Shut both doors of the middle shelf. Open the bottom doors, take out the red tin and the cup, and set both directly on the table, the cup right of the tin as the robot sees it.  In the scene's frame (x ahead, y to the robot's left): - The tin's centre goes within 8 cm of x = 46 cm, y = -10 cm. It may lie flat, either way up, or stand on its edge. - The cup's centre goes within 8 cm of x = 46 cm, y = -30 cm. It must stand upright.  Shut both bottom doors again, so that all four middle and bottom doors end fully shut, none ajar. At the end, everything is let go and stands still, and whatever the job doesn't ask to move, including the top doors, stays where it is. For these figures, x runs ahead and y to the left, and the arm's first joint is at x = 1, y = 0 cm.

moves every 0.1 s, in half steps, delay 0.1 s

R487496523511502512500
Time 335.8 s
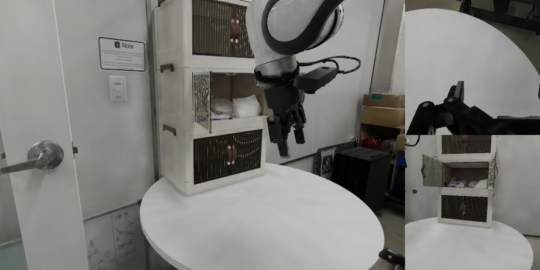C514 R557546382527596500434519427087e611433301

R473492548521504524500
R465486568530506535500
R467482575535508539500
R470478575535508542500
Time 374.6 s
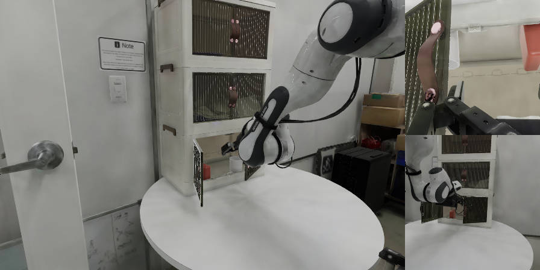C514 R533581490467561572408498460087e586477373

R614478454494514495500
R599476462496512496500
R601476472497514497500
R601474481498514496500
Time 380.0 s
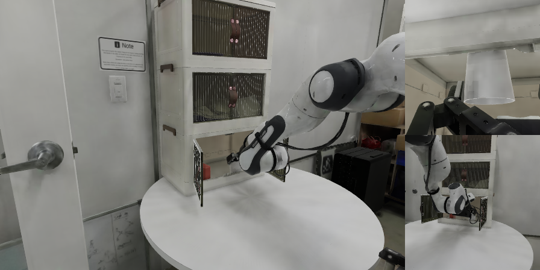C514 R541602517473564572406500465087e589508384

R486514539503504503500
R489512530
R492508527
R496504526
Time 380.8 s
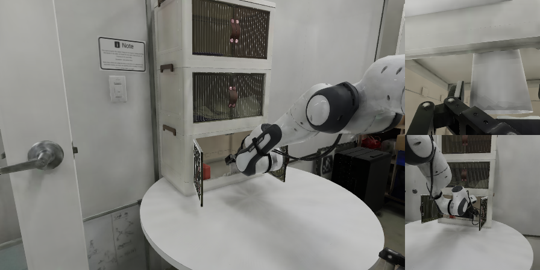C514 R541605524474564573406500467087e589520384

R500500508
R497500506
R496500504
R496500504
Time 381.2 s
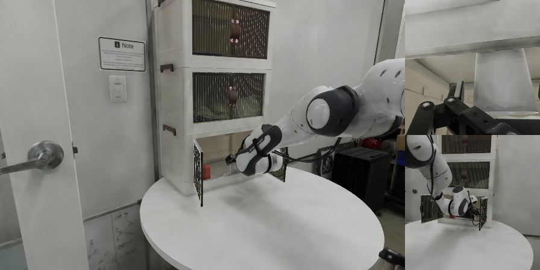C514 R541605525474563573406500467087e589522384

R497498503
R497498503
hold
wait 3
R497500500501500501460
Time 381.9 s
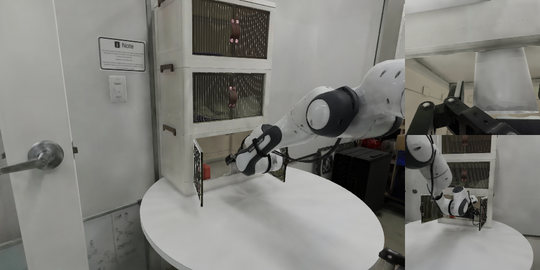C514 R541605525474563573406500467087e589523384

R499502501501500501460
R499502501501500501460
R499500501501500501460
R500500500501502501460
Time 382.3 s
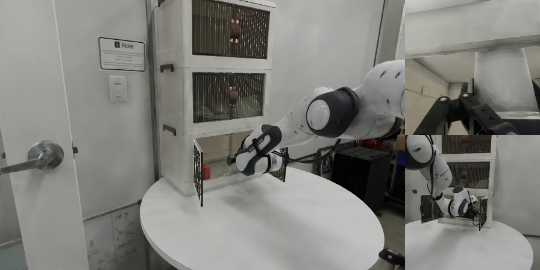C514 R541605525474563573406500467064e590523384

R500500500501502501460
R500500500500502500460
hold
hold
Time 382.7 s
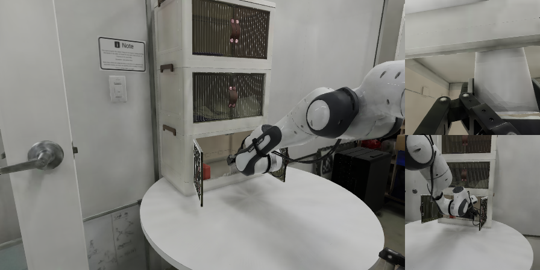C514 R541605525474563573406499467064e590523384

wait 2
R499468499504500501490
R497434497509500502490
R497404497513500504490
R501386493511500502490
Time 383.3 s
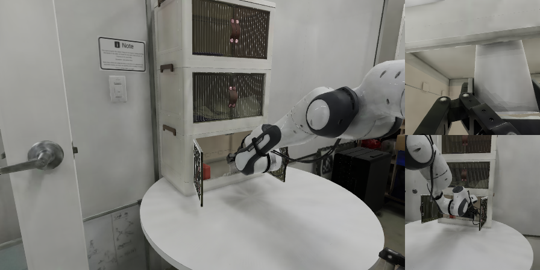C514 R540602526473560575406499467064e589522384

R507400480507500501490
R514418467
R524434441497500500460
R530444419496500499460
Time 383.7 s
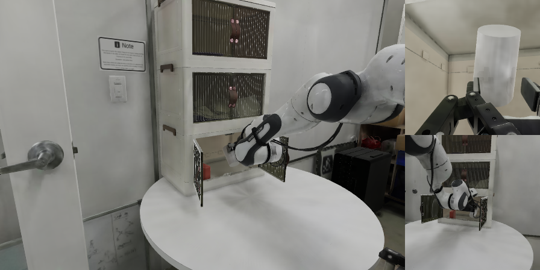C514 R540588528472555579406500467049e589512384

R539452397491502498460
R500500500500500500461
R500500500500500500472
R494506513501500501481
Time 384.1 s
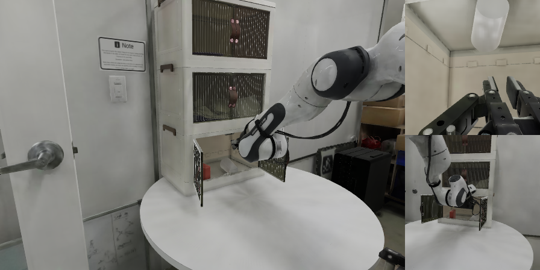C514 R542583522472555578406500466014e590501383

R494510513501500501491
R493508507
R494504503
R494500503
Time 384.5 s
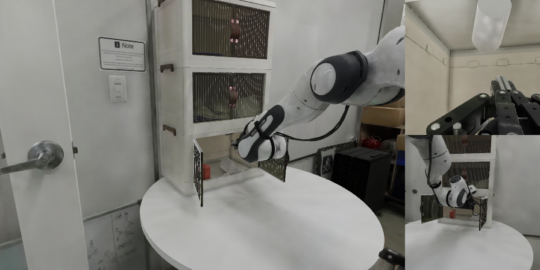C514 R541584523472555579406500467000e590503384

R496498502
R496498502
R496500499
R496500499
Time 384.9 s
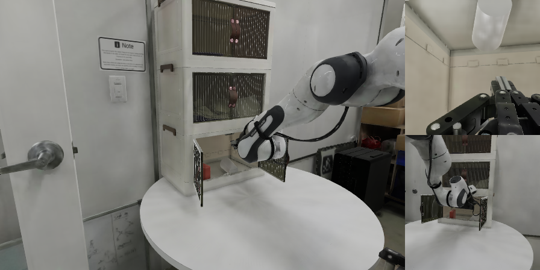C514 R541584524472555579406500467000e590504384

R496500499
R496518499496500499520
R494536500491500498520
R494552503489500498537
R495558506489502498528
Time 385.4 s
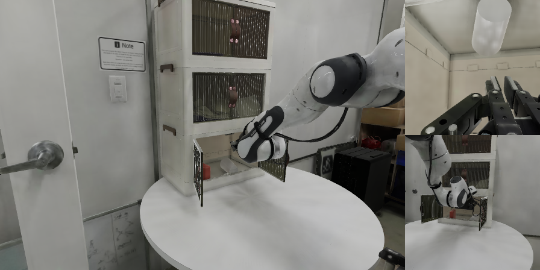C514 R541587524473557577406500467017e589505384

R493562507489502498538
R492562509489502498529
R492564512490502499535
R494562513492502500526
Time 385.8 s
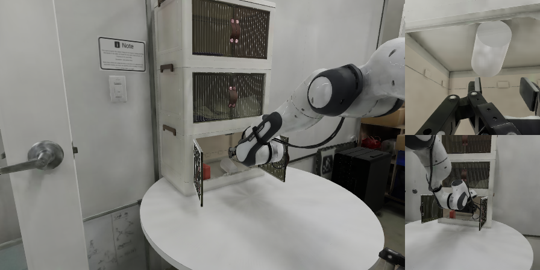C514 R541596524474564573406500467055e589511384

R495548512494502500517
R495542512499502501509
R493534510
R493532510
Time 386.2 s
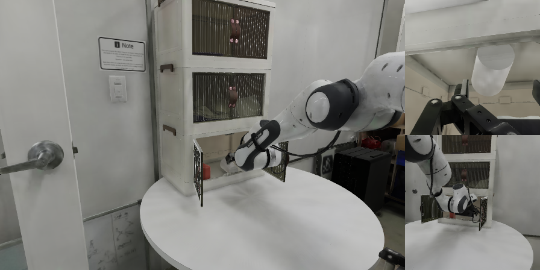C514 R541604524476567571406500467077e589519384

R495522509
R495520509
R496516507
R496516507
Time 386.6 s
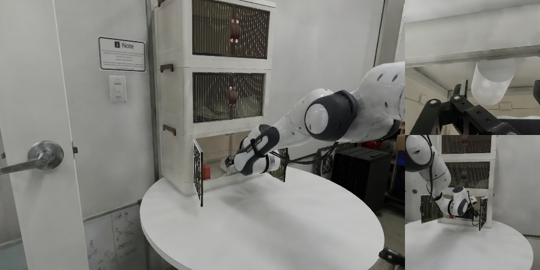C514 R540608525476566571406500467078e588525384

R496518507
R496518507
R496514504
R496508504
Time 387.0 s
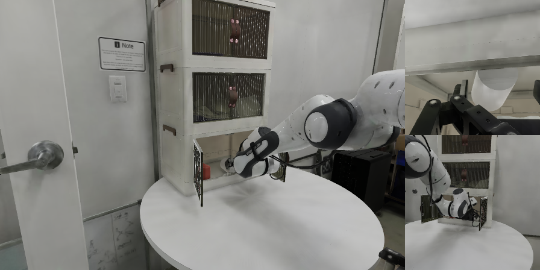C514 R540611525476566571406500467078e588530383

R496504504
R497500503
R497498503
hold
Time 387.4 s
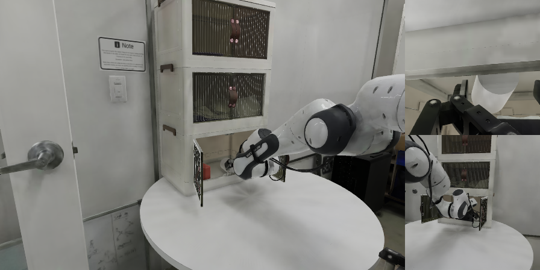C514 R540612526476566571405501467078e588532382

hold
hold
hold
hold
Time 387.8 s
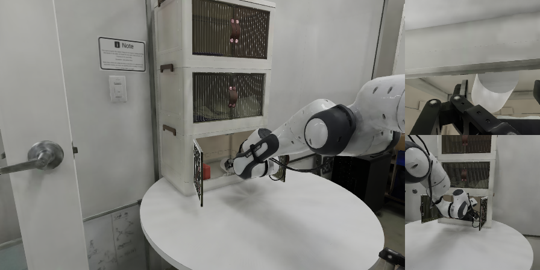C514 R540612526476566571405500467078e588533382

hold
hold
hold
hold
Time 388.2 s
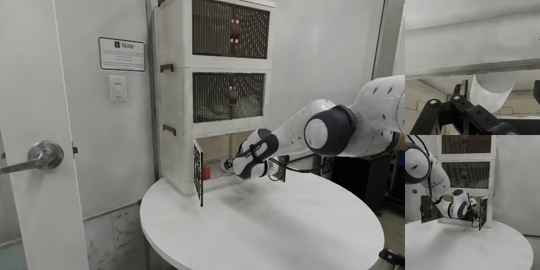C514 R539612526475566571405499468078e588533382

hold
hold
hold
hold
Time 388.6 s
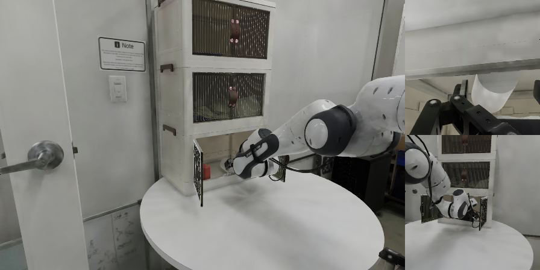C514 R540612526475566571405499468078e589533382

hold
R499506501499500499492
R500512503499500499492
R499512504500500500495
R497514506501500501493
R497516506501500501493
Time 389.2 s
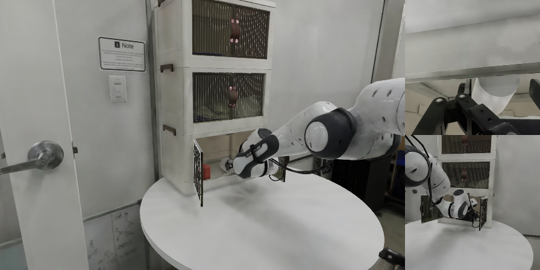C514 R540613526476567570405499468070e589536382

R497514506501500501492
R500508506
R497502503
R494498503
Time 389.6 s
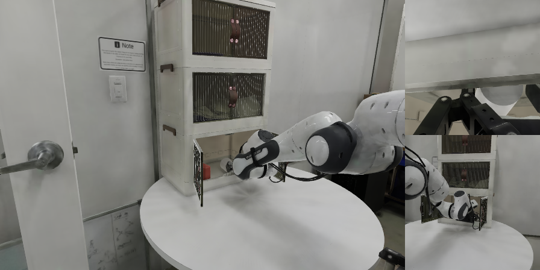C514 R541615526476567570405499468063e589543379

R490496502
R489496501
R487496499
R487498499
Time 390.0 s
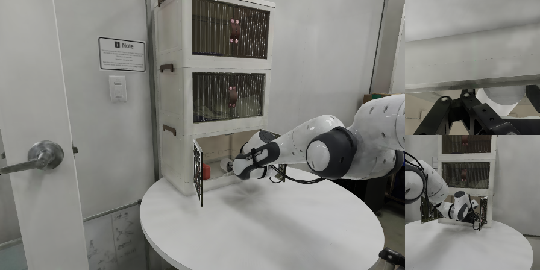C514 R541615527475567570405499468063e589545378

R490500499
R490500499
R490500499
R490500499
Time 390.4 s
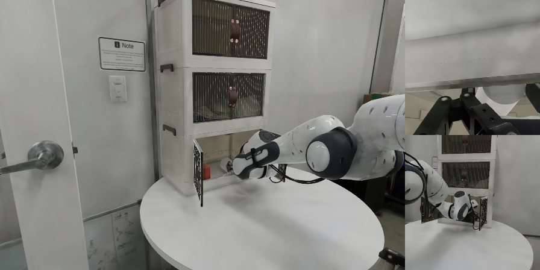C514 R541615527475567570405499468063e589546378

R490500499
R490500499
R490500499
R494500500
hold
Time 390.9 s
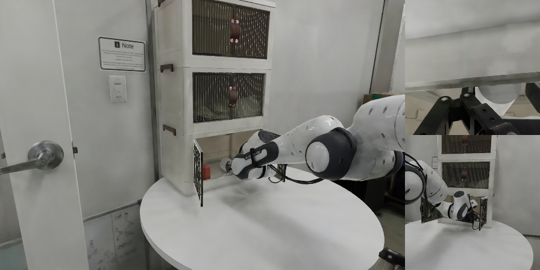C514 R540615527475566570405498467063e588546378

R503502503
R506502503
R504502504
hold
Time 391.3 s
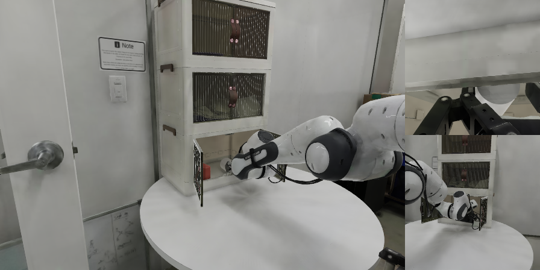C514 R540615526475566570405499467063e588546378

hold
hold
R501500501500500500492
R500500500500500500492
R500500500500500500494
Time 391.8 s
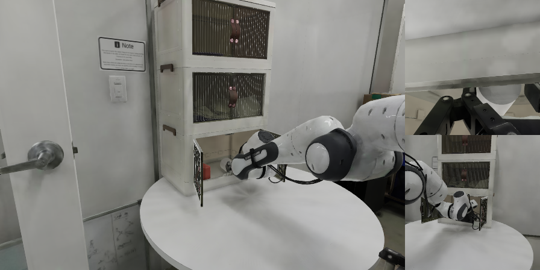C514 R540615527475566570405499468057e588546378

hold
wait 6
R500500500500500500491
R500500500500500500491
R500500500500500500493
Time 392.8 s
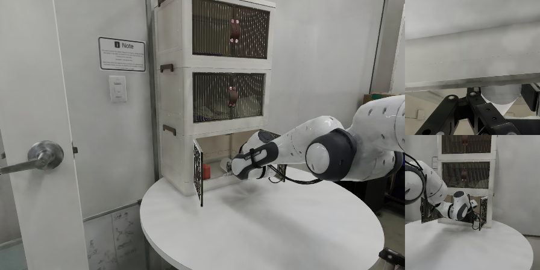C514 R540615527475566571405499468052e588546378

R500500500500500500494
R500500500500500500494
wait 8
R500498500
R501496499499500499490
R501492499
R501490499496500499490
R503488494493500499490
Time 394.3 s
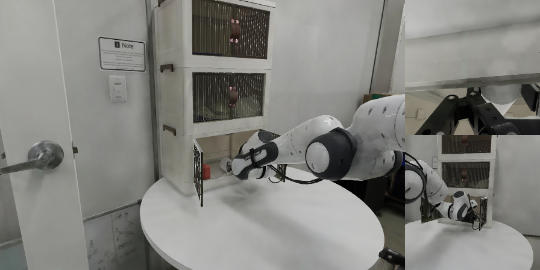C514 R540615527475566571405499467052e588545378

R504486493491500498490
R507484490490502496490
R508482488489502498490
R508482483489502498490
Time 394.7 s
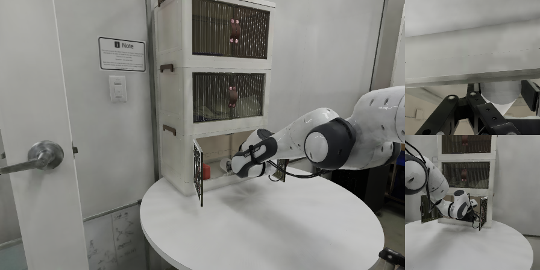C514 R540614526476568569406500467052e588539380

R509482478487502499490
R510484477487502499490
R511482475487504499490
R511482473487504499490
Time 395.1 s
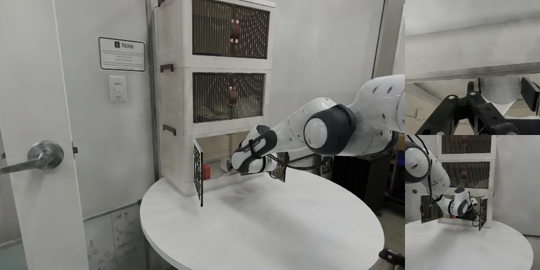C514 R540613525477571566406500466052e588532382

R510482471490502499490
R507486474492504500490
R506488478493504502490
R505488483496504502490
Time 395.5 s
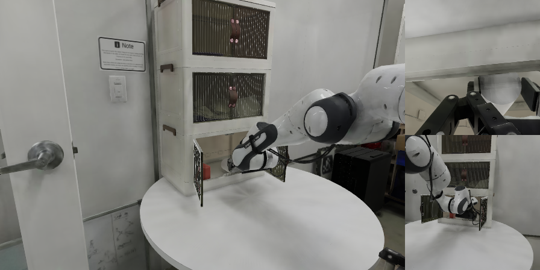C514 R541612523477574563406500466052e588526383

R502490486
R502488489497504503514
R501488487497504503511
R499488489497504503511
